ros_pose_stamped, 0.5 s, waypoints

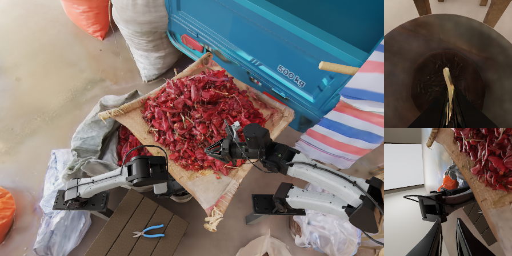R 134 -101 696, 15 89 -44, -9 -43 -90, 20. L 172 9 234, 56 -30 -77, -52 -86 -4, 8. Camera -193 -25 1428, 50 -1 -87, 2 -100 3
right_pose: {position: {x: 0.1342, y: -0.1006, z: 0.6955}, orientation: {x: -0.844, y: 0.077, z: -0.041, w: 0.529}}
right_gripper: {position: 0.0196}
left_pose: {position: {x: 0.1721, y: 0.0094, z: 0.2338}, orientation: {x: 0.905, y: -0.258, z: 0.329, w: 0.074}}
left_gripper: {position: 0.0082}

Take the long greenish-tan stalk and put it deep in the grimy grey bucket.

right_pose: {position: {x: 0.1342, y: -0.1004, z: 0.6955}, orientation: {x: -0.844, y: 0.078, z: -0.042, w: 0.529}}
right_gripper: {position: 0.0198}
left_pose: {position: {x: 0.1752, y: 0.0211, z: 0.2123}, orientation: {x: 0.923, y: -0.240, z: 0.294, w: 0.066}}
left_gripper: {position: 0.0045}
